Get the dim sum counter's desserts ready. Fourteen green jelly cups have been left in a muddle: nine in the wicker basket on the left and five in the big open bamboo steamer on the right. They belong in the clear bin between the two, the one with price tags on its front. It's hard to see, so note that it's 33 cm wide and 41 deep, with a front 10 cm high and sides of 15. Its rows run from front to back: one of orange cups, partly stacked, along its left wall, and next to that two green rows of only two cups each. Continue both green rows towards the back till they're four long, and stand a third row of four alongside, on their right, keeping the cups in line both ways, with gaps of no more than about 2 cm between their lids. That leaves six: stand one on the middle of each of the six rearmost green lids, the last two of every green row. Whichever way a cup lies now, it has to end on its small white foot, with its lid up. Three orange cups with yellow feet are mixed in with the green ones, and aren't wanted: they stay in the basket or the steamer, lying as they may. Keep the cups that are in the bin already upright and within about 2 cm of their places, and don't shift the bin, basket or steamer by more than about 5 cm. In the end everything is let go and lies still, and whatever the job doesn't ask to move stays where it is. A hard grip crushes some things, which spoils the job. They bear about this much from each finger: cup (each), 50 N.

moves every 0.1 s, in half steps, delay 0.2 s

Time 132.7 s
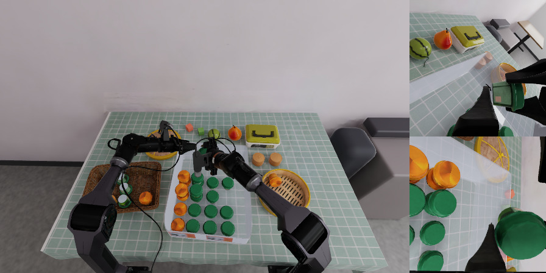C551 R493677365462571559491433574059 L478662369586541530550445433063

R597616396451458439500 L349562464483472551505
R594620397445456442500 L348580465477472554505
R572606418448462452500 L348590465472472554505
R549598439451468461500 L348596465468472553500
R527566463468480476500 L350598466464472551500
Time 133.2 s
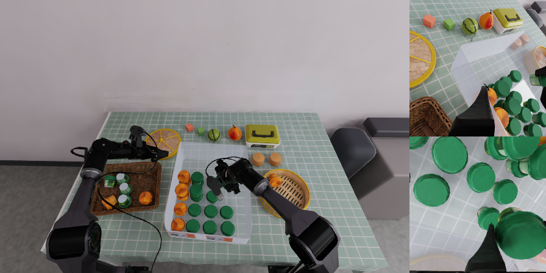C551 R511698346484595527449469580059 L447667363563565541575462446068

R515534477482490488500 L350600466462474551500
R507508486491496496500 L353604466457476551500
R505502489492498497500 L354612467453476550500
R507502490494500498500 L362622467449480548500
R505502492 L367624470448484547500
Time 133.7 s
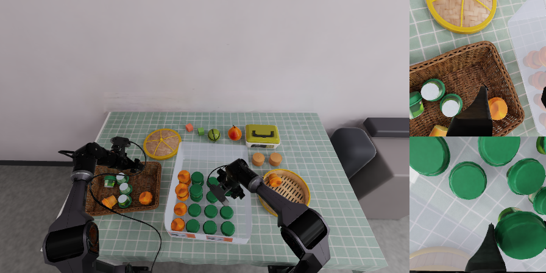C551 R516708341494599511437487577059 L421682358532588535592480465069

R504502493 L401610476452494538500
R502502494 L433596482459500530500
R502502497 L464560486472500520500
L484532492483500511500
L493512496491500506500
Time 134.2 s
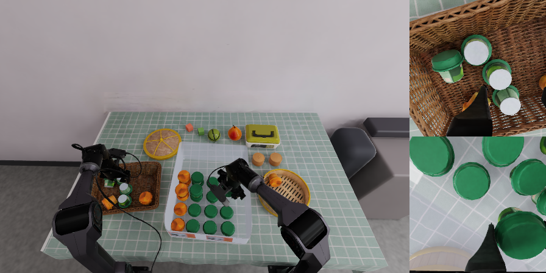C551 R516708340495599509437490577059 L397705353502600505597499476069

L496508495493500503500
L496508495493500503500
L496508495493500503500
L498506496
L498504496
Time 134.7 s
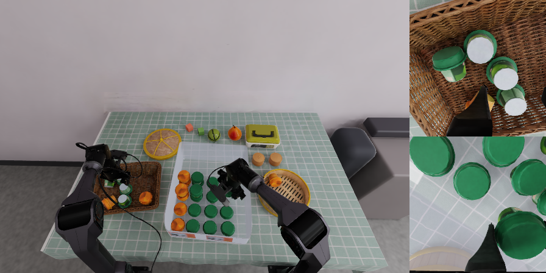C551 R516708340495599509437490577059 L396707353500600501597501476069

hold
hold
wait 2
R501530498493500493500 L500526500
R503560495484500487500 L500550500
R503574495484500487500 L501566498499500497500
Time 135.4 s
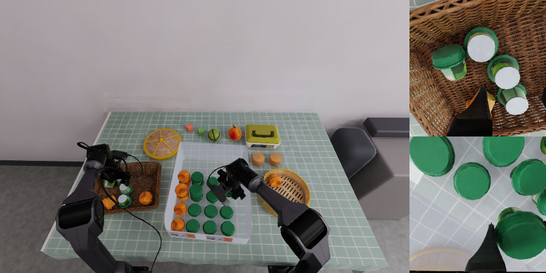C551 R516709340495600509437490577059 L396708352499600500597501476069

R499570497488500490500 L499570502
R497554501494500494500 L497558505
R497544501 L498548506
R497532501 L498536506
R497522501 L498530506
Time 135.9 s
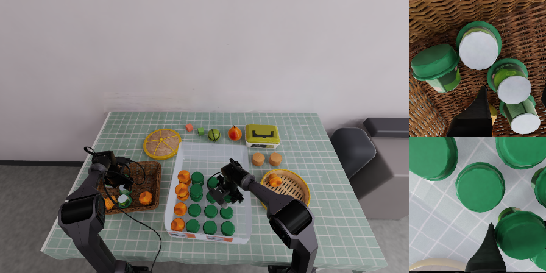C551 R517721339502600498437503578059 L396719351499600497597500476069

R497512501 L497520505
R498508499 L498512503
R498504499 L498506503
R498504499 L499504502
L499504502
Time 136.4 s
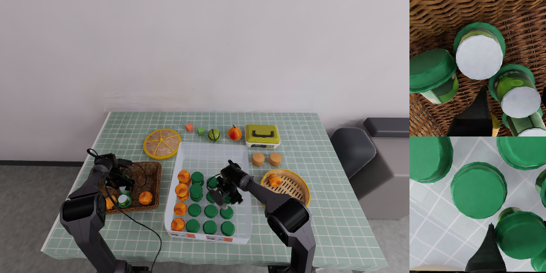C551 R517725339502600498437503578059 L396723351499600498597500476069

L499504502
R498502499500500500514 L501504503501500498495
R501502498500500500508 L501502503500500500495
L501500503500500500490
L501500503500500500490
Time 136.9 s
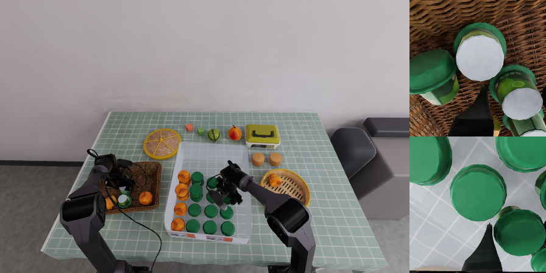C551 R517725339502600498438502578066 L396724351499600498597500476067

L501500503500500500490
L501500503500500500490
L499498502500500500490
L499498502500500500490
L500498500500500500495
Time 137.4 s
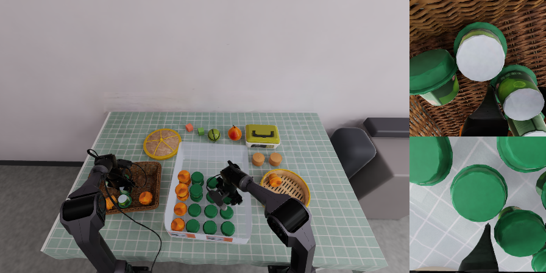C551 R517725339502600498438502578067 L396724351499600498597500476054

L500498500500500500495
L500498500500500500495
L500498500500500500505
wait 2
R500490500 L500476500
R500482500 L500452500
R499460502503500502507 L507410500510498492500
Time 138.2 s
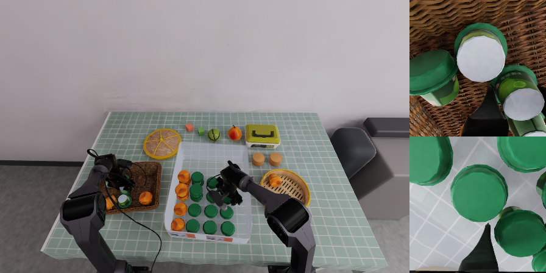C551 R517725339502600498438502578067 L396724351499600498597500476054

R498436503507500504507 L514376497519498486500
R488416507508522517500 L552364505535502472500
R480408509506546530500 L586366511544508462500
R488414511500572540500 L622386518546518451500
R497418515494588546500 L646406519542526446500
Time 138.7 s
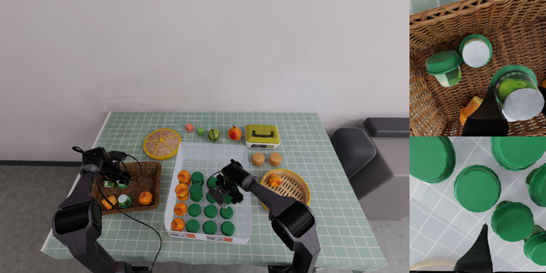C551 R516717339498600501441498581073 L399705354508599511597494477054

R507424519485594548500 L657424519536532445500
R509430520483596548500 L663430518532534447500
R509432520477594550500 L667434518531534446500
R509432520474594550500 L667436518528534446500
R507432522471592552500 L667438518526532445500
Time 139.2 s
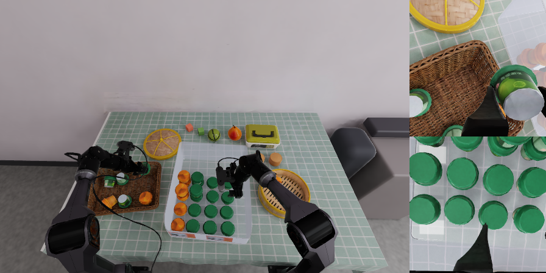C551 R517703343471596506500494600073 L428688359546583531584469456054

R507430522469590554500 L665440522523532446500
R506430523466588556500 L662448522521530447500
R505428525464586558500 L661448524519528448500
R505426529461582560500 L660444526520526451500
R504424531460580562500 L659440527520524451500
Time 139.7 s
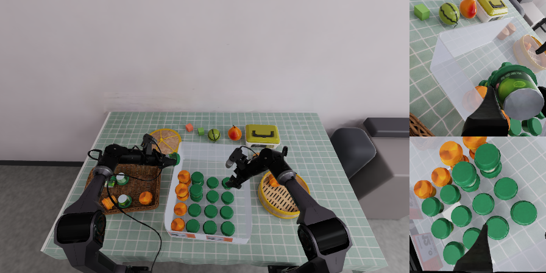C551 R519691347447584513558524578073 L462677363579554527556451433054

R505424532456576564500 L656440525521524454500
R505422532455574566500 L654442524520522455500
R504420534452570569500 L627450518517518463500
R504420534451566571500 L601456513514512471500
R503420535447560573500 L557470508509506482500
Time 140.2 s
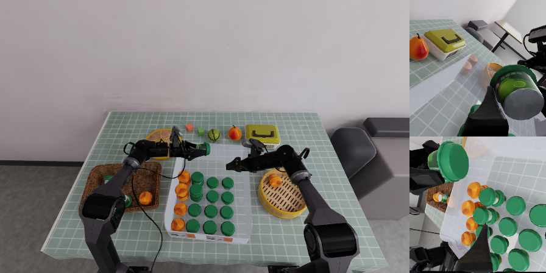C551 R520679353428564525569568525073 L494668368596524517527448419054

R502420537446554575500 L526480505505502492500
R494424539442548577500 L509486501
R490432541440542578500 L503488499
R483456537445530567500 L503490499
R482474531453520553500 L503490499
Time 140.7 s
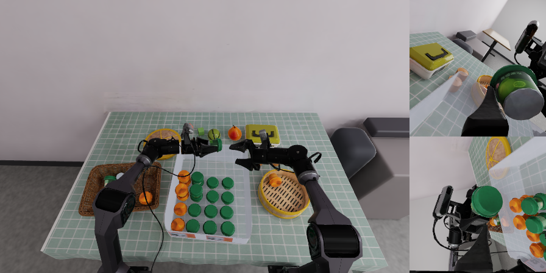C551 R519665360416538538529591471073 L503665370598515513519449416054

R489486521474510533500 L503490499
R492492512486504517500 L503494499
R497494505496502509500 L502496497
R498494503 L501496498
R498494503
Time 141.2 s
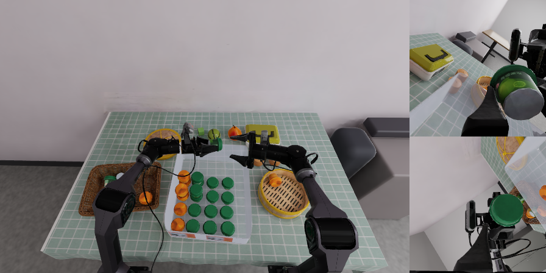C551 R518661365413525542500585448073 L504665370598514514519449416054

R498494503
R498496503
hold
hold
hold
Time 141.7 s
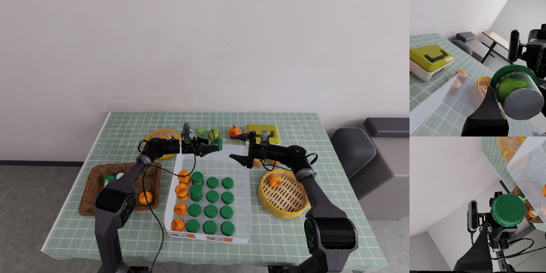C551 R517661365412524542498585447073 L504665370598514514519449416054

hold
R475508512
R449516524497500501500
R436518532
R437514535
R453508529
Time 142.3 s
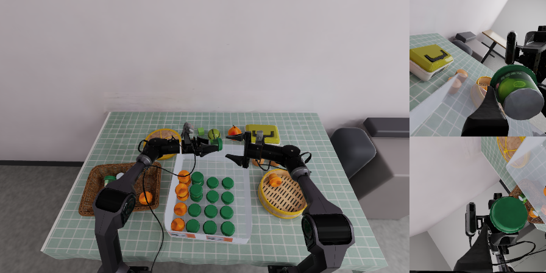C551 R512663367412524541498584446073 L504665370598514514519449416054

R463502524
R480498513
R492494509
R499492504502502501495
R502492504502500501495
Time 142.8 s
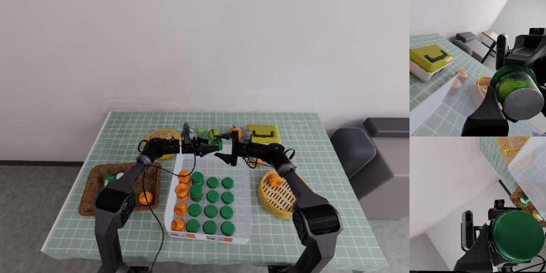C551 R503666371412525541498584445073 L504664370598514514519449416054

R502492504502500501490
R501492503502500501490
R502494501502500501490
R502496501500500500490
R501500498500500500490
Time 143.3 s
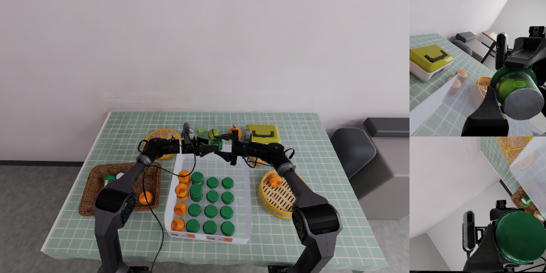C551 R503665372412524541498584446060 L504664370598514514519449416053

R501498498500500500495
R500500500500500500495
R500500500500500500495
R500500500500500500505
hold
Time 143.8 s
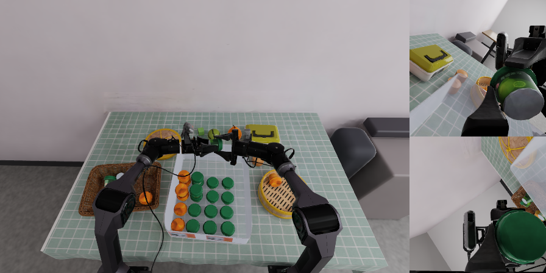C551 R503665372412524541497584446059 L504664370598514514519449416053

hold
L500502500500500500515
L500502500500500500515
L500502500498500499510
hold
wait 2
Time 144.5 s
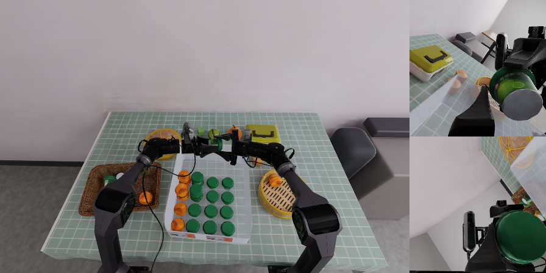C551 R503665372412524541497584446059 L504664370598514514519450416067

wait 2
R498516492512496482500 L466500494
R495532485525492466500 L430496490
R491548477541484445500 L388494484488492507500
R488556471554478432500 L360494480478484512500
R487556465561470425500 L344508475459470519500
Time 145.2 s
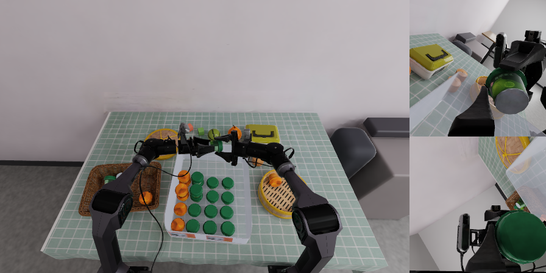C551 R503669371414530541507587452059 L498663370598513515520448417067

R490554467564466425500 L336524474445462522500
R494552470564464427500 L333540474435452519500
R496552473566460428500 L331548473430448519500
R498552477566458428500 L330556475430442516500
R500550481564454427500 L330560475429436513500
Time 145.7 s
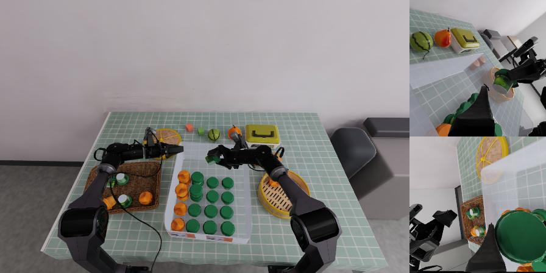C551 R500681364424554537556583495059 L465664366589531533545430445067

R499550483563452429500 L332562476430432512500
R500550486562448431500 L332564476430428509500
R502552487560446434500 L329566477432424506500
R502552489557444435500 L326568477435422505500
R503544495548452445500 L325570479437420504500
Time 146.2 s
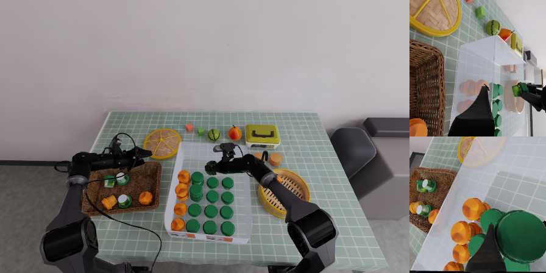C551 R499693360440571538578541546059 L430674362566557548562422508067

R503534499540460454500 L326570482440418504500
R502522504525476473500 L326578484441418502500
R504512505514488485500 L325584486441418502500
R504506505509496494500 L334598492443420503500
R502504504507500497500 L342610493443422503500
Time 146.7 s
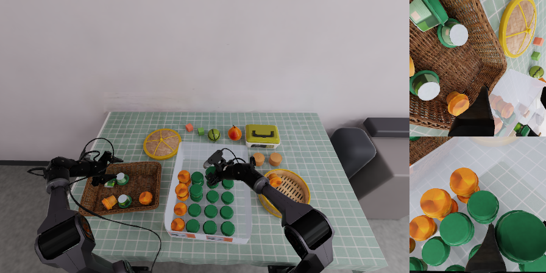C551 R498700358451577541567504574059 L396687358538579547540440569067

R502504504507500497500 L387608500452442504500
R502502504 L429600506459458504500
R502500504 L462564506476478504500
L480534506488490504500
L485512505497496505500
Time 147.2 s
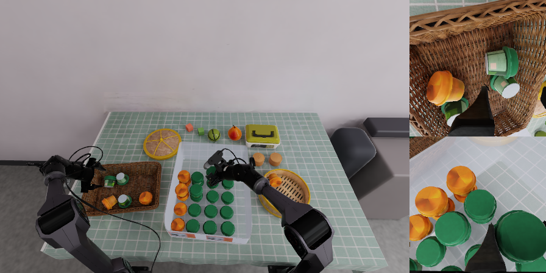C551 R499701359452577542567501574059 L374707357521593529504470595067

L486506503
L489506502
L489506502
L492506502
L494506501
